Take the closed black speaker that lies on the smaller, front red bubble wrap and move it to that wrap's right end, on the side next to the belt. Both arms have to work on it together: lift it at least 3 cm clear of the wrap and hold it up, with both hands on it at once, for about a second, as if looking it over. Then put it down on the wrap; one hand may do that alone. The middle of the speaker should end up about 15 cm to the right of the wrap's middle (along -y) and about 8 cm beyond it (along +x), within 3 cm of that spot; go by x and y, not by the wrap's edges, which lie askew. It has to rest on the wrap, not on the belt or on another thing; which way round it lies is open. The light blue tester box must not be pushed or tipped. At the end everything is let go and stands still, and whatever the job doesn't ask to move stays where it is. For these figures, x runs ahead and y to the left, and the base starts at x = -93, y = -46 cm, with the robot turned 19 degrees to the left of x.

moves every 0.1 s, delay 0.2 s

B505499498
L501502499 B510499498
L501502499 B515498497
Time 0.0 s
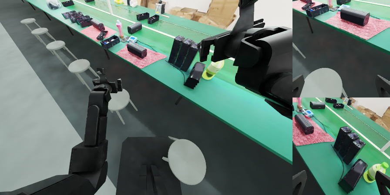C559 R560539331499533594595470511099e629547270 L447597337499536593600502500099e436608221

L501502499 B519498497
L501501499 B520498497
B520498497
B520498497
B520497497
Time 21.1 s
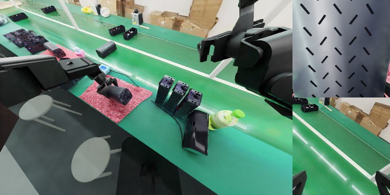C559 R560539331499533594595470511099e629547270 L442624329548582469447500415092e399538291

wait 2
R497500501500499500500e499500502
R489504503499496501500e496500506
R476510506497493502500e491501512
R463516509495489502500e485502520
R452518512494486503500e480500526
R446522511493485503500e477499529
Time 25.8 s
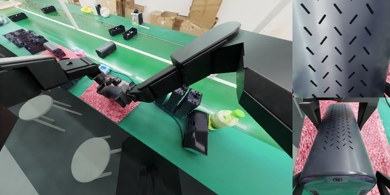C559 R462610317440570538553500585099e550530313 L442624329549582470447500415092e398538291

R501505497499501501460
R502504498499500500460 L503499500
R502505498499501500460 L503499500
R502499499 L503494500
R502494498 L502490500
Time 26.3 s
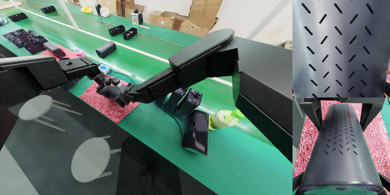C559 R461611317439570537552500585092e550533312 L442624329548582470447500415092e398538290

R502485499 L503482501
R500477501e511494501 L501475503
R500473502e511490502 L501470505
R500472502 L501469506
R501474502 L502474504
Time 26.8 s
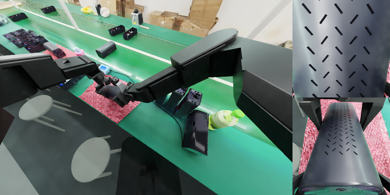C559 R462607316440571536553501585092e551532313 L442620327547582468447498415092e397536290

R500476502 L501475505
R500484502 L501483504
R500490501 L500490504
R500494500 L501494503
R500494501 L501494503
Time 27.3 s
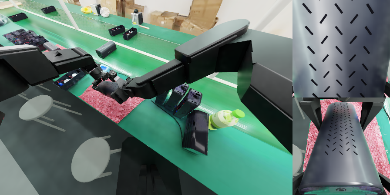C559 R462599316440571537553501585092e553527313 L442612328548582469447499415092e395531289

R500494501 L501494503
R500494501 L501494503
R500495502 L500494503
R500496502 L500495502
R500497501 L500497501
L500498502
L500499502
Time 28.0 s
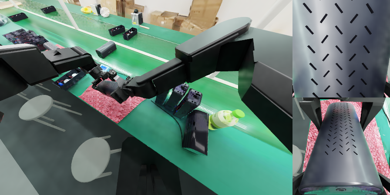C559 R462598316440571537553500585092e554527313 L442611328548582469447499415092e394531289

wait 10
R499500500500500500514
R499500500500500500509
R500500499500499500508
R501504497 L498503497
R502504498 L498503496
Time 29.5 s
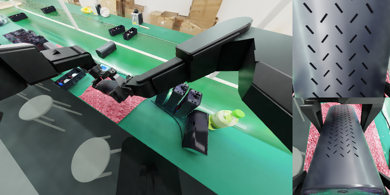C559 R461596317439570538554501584099e554527313 L443610329549582470447501415092e394531289

R501504498 L498503496
R500502499 L499503497
R505494496 L499503497
R510488494 L499503498
R517478488 L500502498
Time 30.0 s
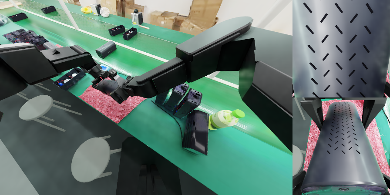C559 R462597317440570537553500585099e555526313 L442610329549582470447501415092e394531289

R521473483 L500501498
R515477485
R515478484 L505504504502499503490
R518476481 L511506509503498506490
R516478483 L517502509e511500509
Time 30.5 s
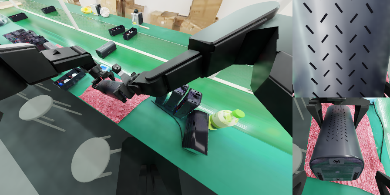C559 R470588314440570539554499584099e561520313 L442611329547583471448500415092e395531289

R514478485 L529505514503499503490e519503516
R517478482 L529508521506499511490
R516478484 L530503524506498506490
R516477484 L535505521505498504490
R518477483 L532511520505497508490
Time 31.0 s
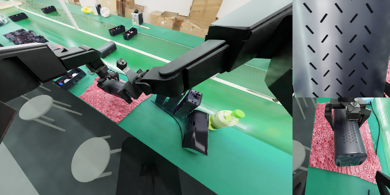C559 R479577308440570539553499585099e570513312 L449614337536591480453499412092e402534294

R516478484 L530510518504497506490e527505517
R512482487 L534509517504498505490e531501518
R511486487 L525510522506499512490
R509489490 L526505523505496507490
R504492493 L528511518503498503490
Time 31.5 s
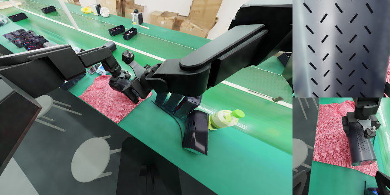C559 R486569303440570538553499585099e576507311 L460621345520597489458498409092e414539301

R502497495 L527520516502499501490e538503515
R501498496 L520523512501500503490e536502513
R501498496 L510521504500501504490
R501498496 L507518508
R501499496 L503519501
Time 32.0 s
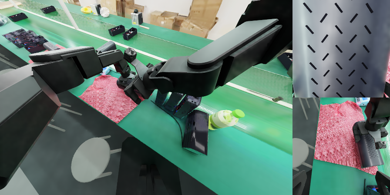C559 R487568302440570538553499585099e578506310 L470629352517598493460501408092e427542306

R501499498 L504518497
L506513496
L507510498
L507506499500502500514
L507506499500502501509
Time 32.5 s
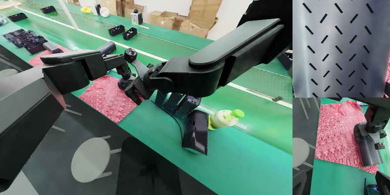C559 R487567301440570538553500585099e578506310 L469635353517598493462500408092e431544307

L507505499500502501508
L506505497
L503504498
L502504498
L503503498
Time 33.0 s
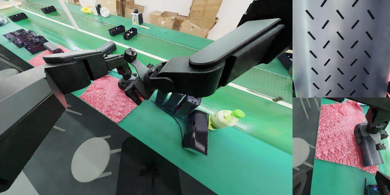C559 R487567301439570537553500585099e578506310 L470635353518598493461501408099e432544307

L501495499
L498487500
L497474502
L496461506
L492469509502499498500
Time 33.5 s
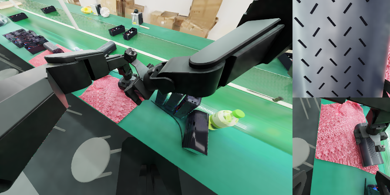C559 R487567301440570537553500585099e578506310 L472633351515598491459498409099e432543307

L492474508502499498500
L494477502
L494473503e487480500
L494478507502498499500e491480501
L488484506502500502500
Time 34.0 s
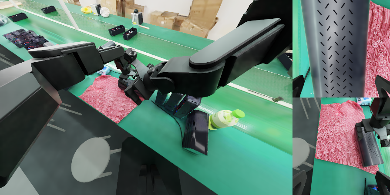C559 R487567301440570537553500585099e578506310 L471623352517598491459498409099e428538307

L492489500
L491488499
L492486502
L493486503e494484500
L494487502e495483500
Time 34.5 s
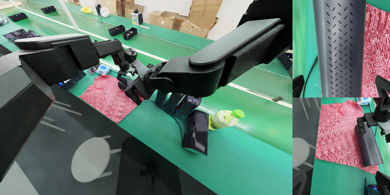C559 R487567301440570537553500585099e578506310 L469617353516598492459499409099e426532308

L489488503
Re497495500 L492489501
Re497495500 L493493500
L493495501
R499501499 L493496501
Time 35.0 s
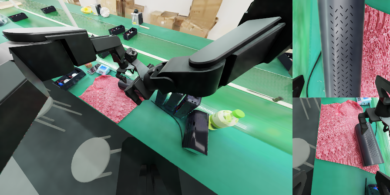C559 R488567301440570538553500585099e578505310 L469613354517598492459500409099e426528308

R499501499 L493496501
L493496501
L493496501
L495496501
L498497500
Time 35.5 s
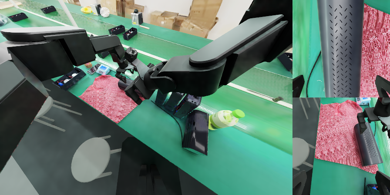C559 R488567301440570538553500585099e578505310 L468612354517598493460500408099e425528308

hold
hold
hold
hold
hold
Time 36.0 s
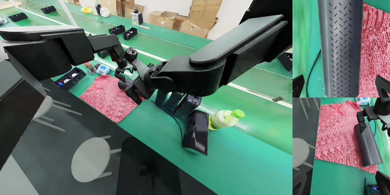C559 R488567301440570538553500585099e578505310 L468612354517598493460500408099e425527308

hold
hold
hold
hold
hold
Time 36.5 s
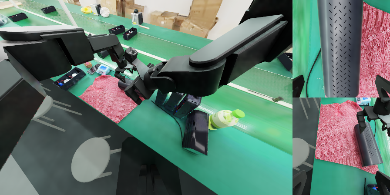C559 R488567301440570538553500585099e578505310 L467612354517598493460500408099e424527308

hold
hold
hold
hold
hold
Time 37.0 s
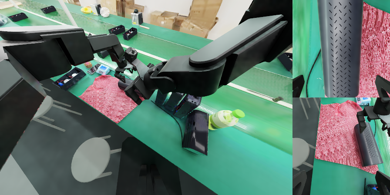C559 R488567301440570538553500585099e578505310 L467612354517598493460500408099e424527308

done
